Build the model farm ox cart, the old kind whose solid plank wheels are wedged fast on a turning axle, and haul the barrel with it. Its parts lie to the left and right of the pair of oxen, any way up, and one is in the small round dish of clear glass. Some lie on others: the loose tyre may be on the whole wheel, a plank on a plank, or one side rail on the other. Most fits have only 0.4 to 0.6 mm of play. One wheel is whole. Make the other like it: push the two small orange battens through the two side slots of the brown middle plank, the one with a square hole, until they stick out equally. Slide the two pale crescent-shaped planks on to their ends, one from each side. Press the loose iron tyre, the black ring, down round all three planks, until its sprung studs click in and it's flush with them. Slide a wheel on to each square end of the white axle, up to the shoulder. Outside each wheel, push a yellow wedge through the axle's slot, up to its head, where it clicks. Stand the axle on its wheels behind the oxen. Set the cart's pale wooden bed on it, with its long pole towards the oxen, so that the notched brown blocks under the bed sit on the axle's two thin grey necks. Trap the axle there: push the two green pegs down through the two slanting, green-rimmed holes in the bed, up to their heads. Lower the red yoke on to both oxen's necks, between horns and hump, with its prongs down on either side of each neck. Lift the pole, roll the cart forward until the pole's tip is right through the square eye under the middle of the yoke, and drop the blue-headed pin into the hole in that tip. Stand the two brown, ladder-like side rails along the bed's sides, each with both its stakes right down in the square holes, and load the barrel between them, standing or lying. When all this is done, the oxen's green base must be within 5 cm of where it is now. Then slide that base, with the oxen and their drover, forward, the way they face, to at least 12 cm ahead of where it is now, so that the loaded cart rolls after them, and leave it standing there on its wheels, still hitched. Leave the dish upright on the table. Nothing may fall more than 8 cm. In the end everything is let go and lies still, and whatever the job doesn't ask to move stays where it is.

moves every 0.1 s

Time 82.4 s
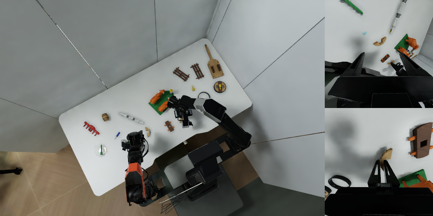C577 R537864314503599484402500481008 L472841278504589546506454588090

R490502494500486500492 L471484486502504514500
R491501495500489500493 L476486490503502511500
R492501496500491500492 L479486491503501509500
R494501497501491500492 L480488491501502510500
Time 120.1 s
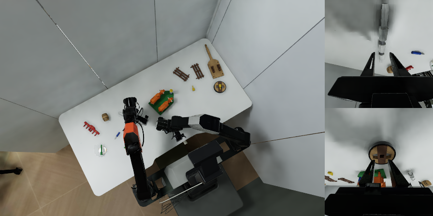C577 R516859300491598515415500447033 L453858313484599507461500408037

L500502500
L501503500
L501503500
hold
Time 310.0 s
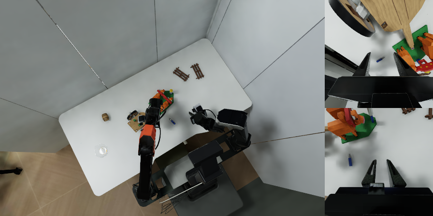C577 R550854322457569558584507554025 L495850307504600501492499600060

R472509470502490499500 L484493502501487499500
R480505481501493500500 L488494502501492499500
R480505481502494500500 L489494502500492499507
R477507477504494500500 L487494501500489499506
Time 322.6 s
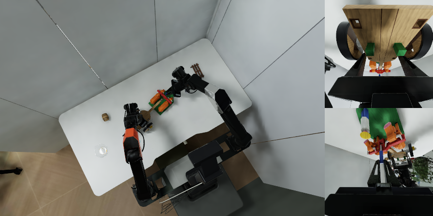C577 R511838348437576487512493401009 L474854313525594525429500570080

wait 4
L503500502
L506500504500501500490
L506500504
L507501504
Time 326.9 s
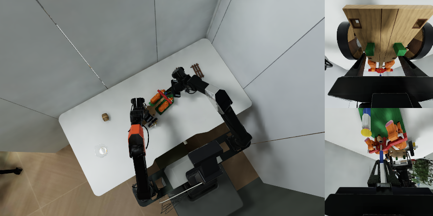C577 R510838348437577490513497401009 L482854320524594525429500571080

R502504503500500501492
R502505503
R503506501500500501492
R502503501
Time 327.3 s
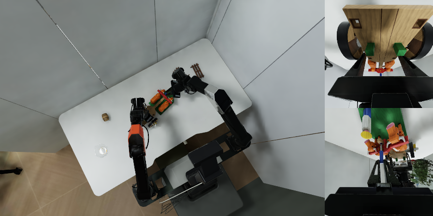C577 R510840348436576490514498401009 L482854320524594525429500571080

R503502501
R502499502
R502499502
R502499502
R501499502
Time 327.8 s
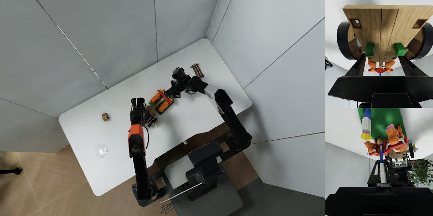C577 R510840348436576490513498401009 L482854320524594525429500571080

R501499502
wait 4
R499502499
R499503497501500499492
R499505497
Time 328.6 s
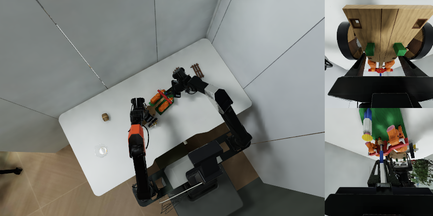C577 R511840349436576490513498401009 L482854320524594525429500571080

R499506497
R500508499
R500509499
R500508500
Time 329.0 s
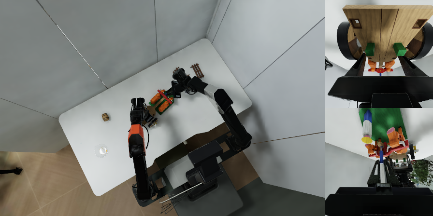C577 R511842348435576491513499401009 L482854320524594525429500571080

R500507500
R500509500
R500508500
R500506500
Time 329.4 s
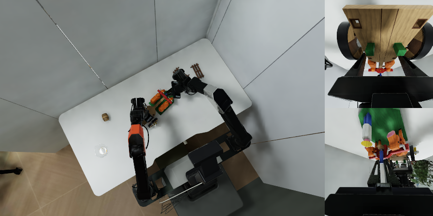C577 R511844348436576491513499401009 L482854320524594525429500571080

R500503499
hold
hold
hold
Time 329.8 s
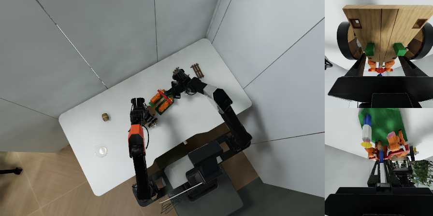C577 R511844348436576491513499401009 L482854320524594525429500571080

hold
R500501500
R500502500 L500500500
R500502501500500500514 L500500500500500500514
R500502500500500499508 L500500500500500500511
R500502500500500500505 L500500500500500500508
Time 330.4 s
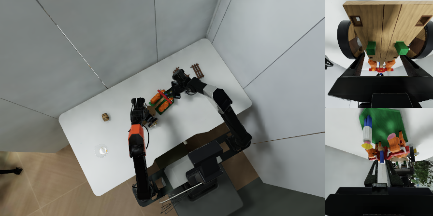C577 R511845349436576491513499401018 L483854320525594525430500571090

hold
L498500500
hold
R508488501 L495494499
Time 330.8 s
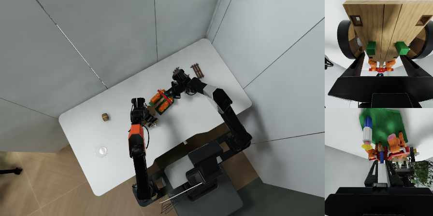C577 R511845348436576491513499401017 L483853320525594524430501571090

R516476503 L493488497
R519479508505497500500 L491480495
R517486513510493501500 L491472495
R513497511512491500500 L493478498
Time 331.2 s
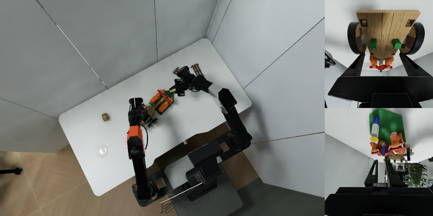C577 R517838351436576493522510403017 L480848318525594523429501571090

R511504510513490499500 L497488500
R510506509513489499506 L499496500
R509506511514488499506
R510507512514488498506
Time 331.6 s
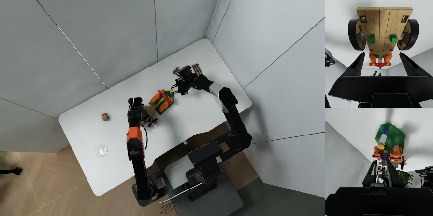C577 R520841354438579497540528413023 L480845318524594525429500571090

R509507511514489498500
R509507511513489498500
R510508510513488498500
R510507512513488498505
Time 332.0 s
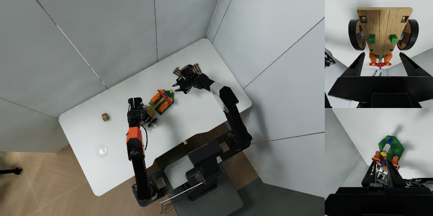C577 R523843358440580503556544430026 L480845318525594525429500571090

R510508511513488498505
R509507512513488497505
R510508511513488497500
R510507511512488497500
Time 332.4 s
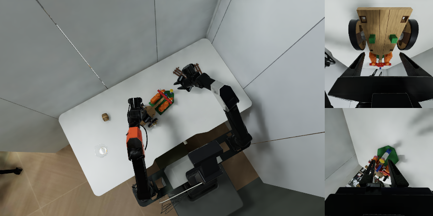C577 R527845363442581507570554452032 L480845318525594525429500571090

R510508511512488496500
R510508512513488496505
R509507512513488496506
R510508511512488496506
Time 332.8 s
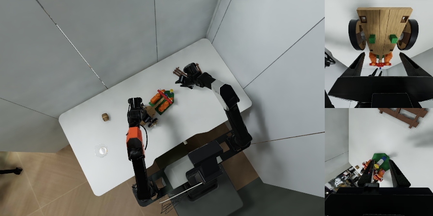C577 R530848367445583513580556478037 L480845318525594525429500571090

R510508511511488496500
R510508511511488495500
R510508511512488495500
R509507511512487495505
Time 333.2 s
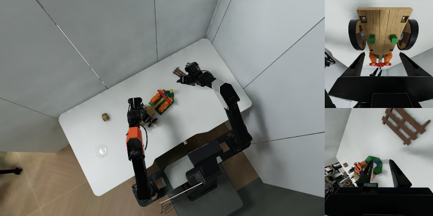C577 R533850371448584517585552505040 L480845318525594525429500571090

R510508511511487494505
R510508511511487494505
R510508511511487495500
R509506512511488495500
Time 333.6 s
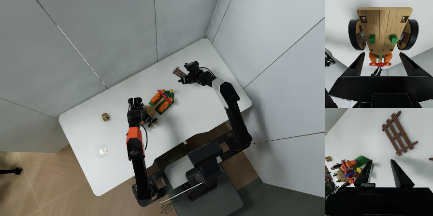C577 R536853374451585520586543529046 L480845318525594525429500571090

R510507512511488494500
R509508511511487493506
R509507512511487493506
R509507512510487494505
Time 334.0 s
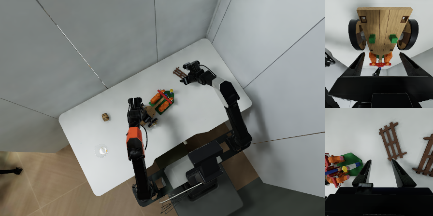C577 R539855378455586525581528552051 L480845318525594525429500571090

R510507512510487494500
R507504508506493496500
R505503507505494496500
R505504507506492495500
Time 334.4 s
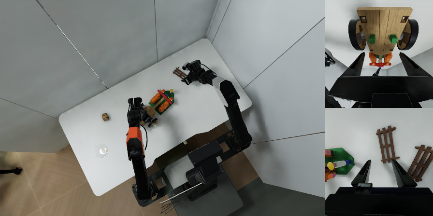C577 R542857381457586527573516566053 L480845318525594525429500571090

R506504508506493496500
R505503505503496498500
R504502505503496498505
R505503506505494496506
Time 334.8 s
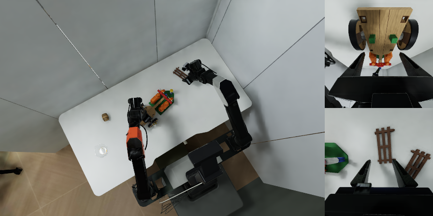C577 R543858383458586529567508574055 L480845318525594525429500571090

R506505507505493496500
R505503507505494497500
R503502505502498498500
R501500503
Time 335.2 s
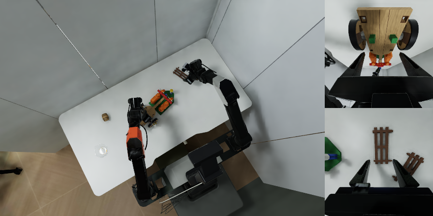C577 R545859385460586531561500579059 L480845318525594525429500571090

hold
hold
hold
R498507502
R495512503
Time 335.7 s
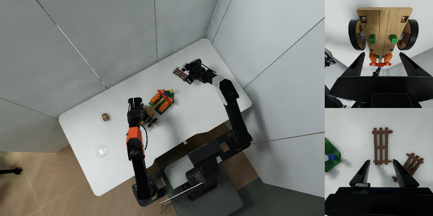C577 R545860385460586531561500579059 L480845318525594525429500571090

R494514502
R494511502
R494507502
R495503501
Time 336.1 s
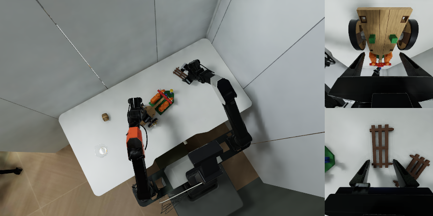C577 R544865387461587530562500579059 L480845318525594525429500571090

R495504501
R494504502
R494506502
R494506501
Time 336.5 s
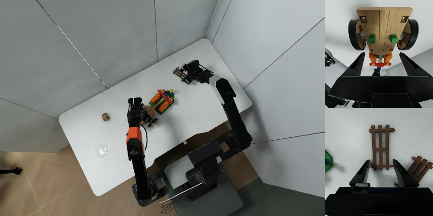C577 R543867387461587531562500579059 L480845318525594525429500571090

R496503501501499501460
R497502500500499501460
R498501499500499500460
R499501499500500500460
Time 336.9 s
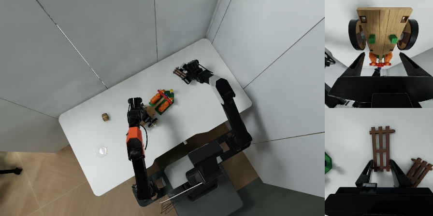C577 R542867388461586532562499579042 L480845318525594525429500571090

R498501499500500500460
R498501498500499500460
R498501498
R499501499
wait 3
R500487499 L506483497501501500500
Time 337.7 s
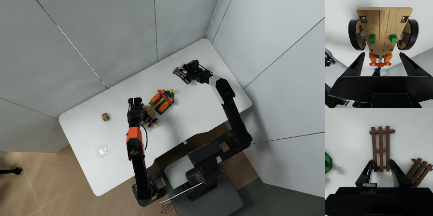C577 R542867388461586531562499579042 L480845318525594525429500571090

R499473499 L512466494502502501500
R498463493498498501490 L513471495506505502491
R495456491499497503490 L513481497509508503491
R495455488498496503490 L511492493508508503495
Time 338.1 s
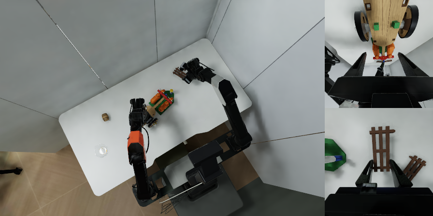C577 R541856384460588526559503581042 L484837316524592530435493576082

R497469491499497502490 L508496494505505502500
R497472489499497502490 L509496493506506502492
R496470482497496502490 L511495493508508503492
R495467477497496502490 L514495491508508503500
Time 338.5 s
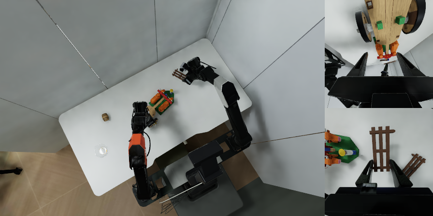C577 R540847377457588520555508583042 L487837314525591535442485580074

R496472486499497502490 L511495494506505502500
R495478481496495503490 L512496492507506502492
R495483472493493504490 L515497491509509503492
R496487471493493502490 L515497489508508503500
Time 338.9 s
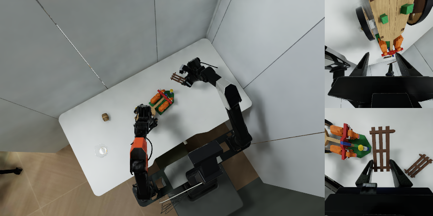C577 R538840368453588510547516587042 L492837311525588541451475584067

R496490469493492502490 L516496490509508503492
R494490466492491504490 L516496490510509503493
R495493466491491504490 L516497489509508503500
R495496466491492503490 L516497489508508503491
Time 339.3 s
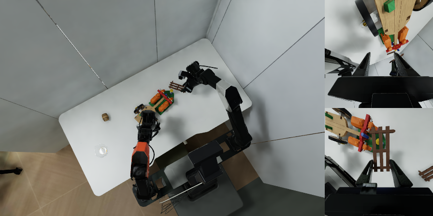C577 R535838355448585493535528589042 L497837308527583548462463585058

R495497464491492503490 L517496490509509503492
R494497462491491503490 L516497490509508503500
R495497462491491503490 L516497489509508502492
R495497462491491504490 L517497489510509502492
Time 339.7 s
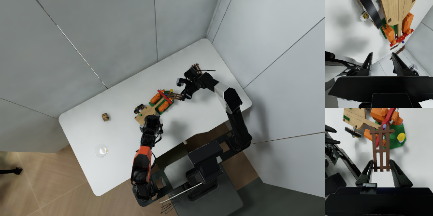C577 R532838340446581476522541588042 L503836305530578555473451583047

R495497463491491503490 L516498489509509503495
R495499463490491503490 L517498488510509503491
R494500462489490504490 L519498488511509503492
R497502470491492503490 L516499489508508502500
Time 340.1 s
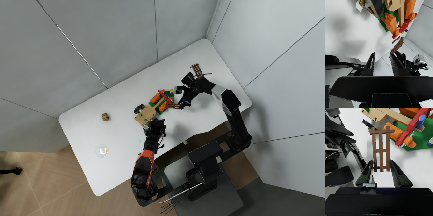C577 R529837326446573458507554584042 L509836301533571562485439578038

R496505472493493502490 L514500490508508502491
R496509468492493502490 L513499492510508502492
R495510468493493502490 L513501491508508502500
R496512475494495501490 L510506492505505501500
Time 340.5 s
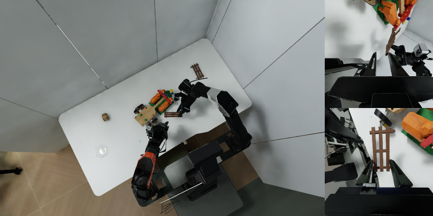C577 R527841314449567446498562578042 L513836299538564567495430571030

R497513482496496501490 L508509494503502500500
R499512486497497501490 L506511495501502501500
R499509489497498501490 L505511495
R499507491497498501490 L504510497500501501500
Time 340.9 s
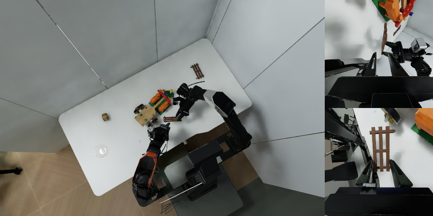C577 R526845309450563441494566575042 L515838298539562568496427569030

R499506493 L503508497
R499505494499499501490 L503508497
R499503495499499501490 L503507497500501501500
R499503495498499501490 L503506498
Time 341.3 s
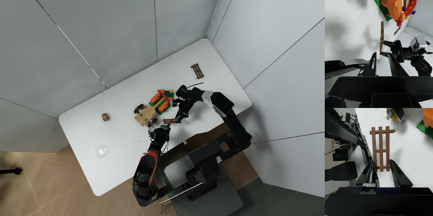C577 R526848306451562438492567574042 L516840297540562568497427568030

R500504495 L502507498
R500503497499499500490 L502505498
L501504498
L501502499
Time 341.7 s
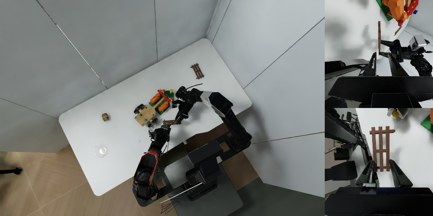C577 R526850305452561437491568573042 L517841297540562568498427568030

R499497501 L501502499
R499497501 L501502499
R500497501 L501502499
hold
hold
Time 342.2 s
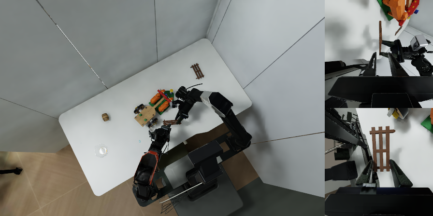C577 R526849305452561437491568572042 L517841297540562568498427568030

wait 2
L502505504501500499500
L504510508
L505514508
L505513506499500499500
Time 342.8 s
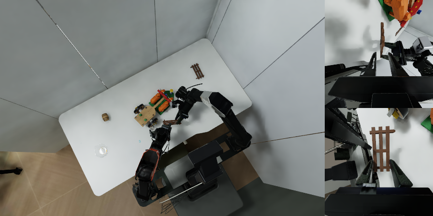C577 R526849305452561437491568572042 L518844299540561568497427568030

L504509504
L503507505
L503506505
L503505506
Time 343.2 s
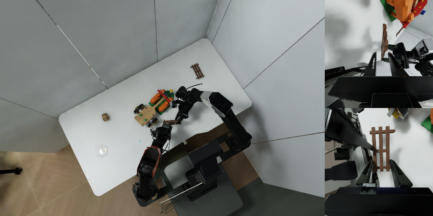C577 R526849305452561437491568572042 L519847300540561568497427568030

L503505506
L503504505
L502502503500500500470
L501501502500500500470
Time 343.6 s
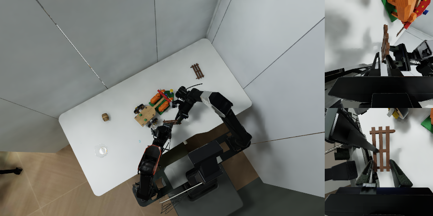C577 R526849305452561437491568572042 L520848302540561568497427568010

L501499501500500499485
L500500500499500500495
L500501500499500500495
L500501500499500500495
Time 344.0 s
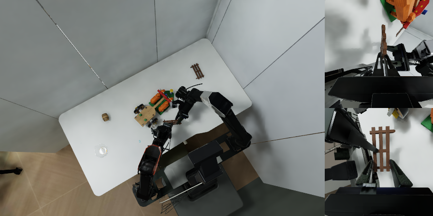C577 R526849305452561437491568572042 L520848302540561568497427568006

hold
hold
hold
hold
R499500499500500501514
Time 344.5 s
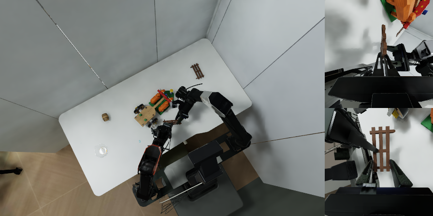C577 R526850305452561437492568573042 L520848302540561568497427568006

R499500499500500501514
R500499500500500501512
R502502500
R501502500
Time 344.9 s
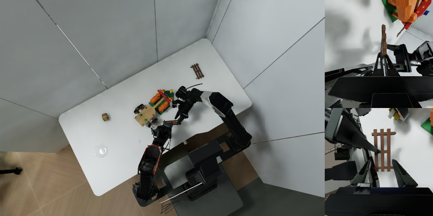C577 R525849305451560437490568572055 L520848302540562567497427569006

R501502500
hold
R504495507
R509489513
R513483521
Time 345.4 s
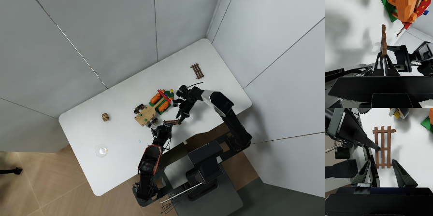C577 R528847307453560436490569572055 L520848302540562567497427569006

R515479525
R509485518
R502494509
R500499502
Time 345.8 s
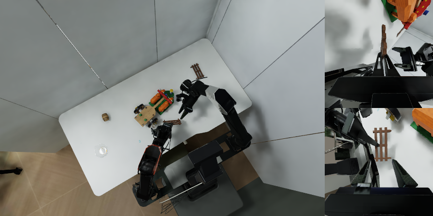C577 R531842313451560437491568572055 L520848302540562567497427569006

hold
hold
L494486502498498499495
L488473504496496498495
L485459508497495497495
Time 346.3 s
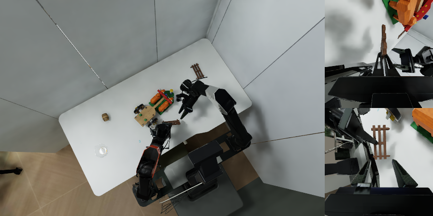C577 R531842313451560437491568572055 L518845302539567564495433574006

L489465509500496498495
L483469510499496498495
L476473509496495497495
L473474511496493497495
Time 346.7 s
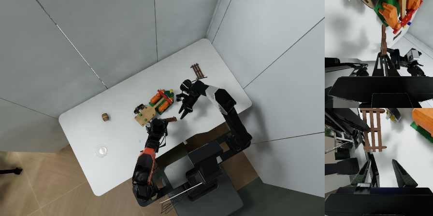C577 R531842313451560437491568573055 L511835305537569562489437577006

R488501509502505494500 L475479512494491497495
R475502517505509489500 L476487510490489495495
R478500512505505494500 L484493507493493497495
R483500509504506495490 L481496508492492497495
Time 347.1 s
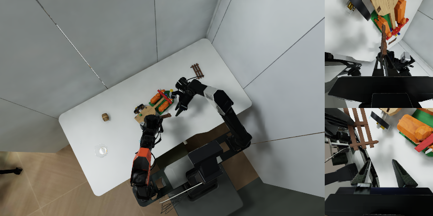C577 R525842318452568445505565576053 L504830308534573559476446581006

R485502512505511492490 L477498509488489495495
R481500514507513493483 L470499513488488494495
R479499513507513494488 L468501513487488494495
R478499514506514495483 L467504512486487493495
